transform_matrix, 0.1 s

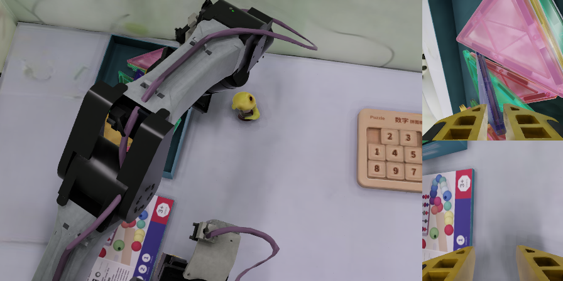R 148 43 60, 53 22 -82, -11 -94 -32, 33. L 426 133 39, 10 68 -73, -7 -72 -69, 12. Camera 56 -2 817, 35 4 -94, 11 -99 0
right matrix: 0.840 -0.110 0.531 0.148 -0.262 -0.940 0.220 0.043 0.475 -0.324 -0.818 0.060; gripper: 0.033
left matrix: 0.992 -0.075 0.100 0.426 -0.123 -0.724 0.678 0.133 0.022 -0.685 -0.728 0.039; gripper: 0.012

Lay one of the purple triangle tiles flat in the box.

right matrix: 0.840 -0.110 0.531 0.149 -0.262 -0.940 0.219 0.043 0.475 -0.323 -0.818 0.060; gripper: 0.034
left matrix: 0.991 -0.086 0.103 0.427 -0.134 -0.677 0.724 0.141 0.007 -0.731 -0.683 0.045; gripper: 0.011
